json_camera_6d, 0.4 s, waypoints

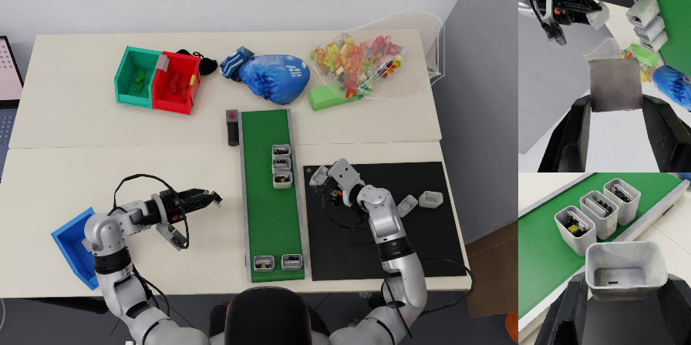R 148 17 972, -62 -29 73, 65 -71 27, 46. L -109 48 857, 86 -26 43, -48 -19 85, 36. Camera 1008, -1 -39 -92
{"right": {"position": [0.148, 0.017, 0.972], "rotation": [-0.438, -0.639, -0.632, 0.649, -0.712, 0.270], "gripper": 0.046}, "left": {"position": [-0.109, 0.048, 0.857], "rotation": [0.138, 0.946, 0.295, -0.484, -0.195, 0.853], "gripper": 0.036}}

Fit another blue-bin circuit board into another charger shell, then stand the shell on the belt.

{"right": {"position": [0.040, 0.048, 0.944], "rotation": [-0.689, -0.378, -0.618, 0.209, -0.921, 0.329], "gripper": 0.032}, "left": {"position": [-0.048, 0.035, 0.864], "rotation": [-0.342, 0.545, 0.765, -0.258, -0.838, 0.482], "gripper": 0.022}}
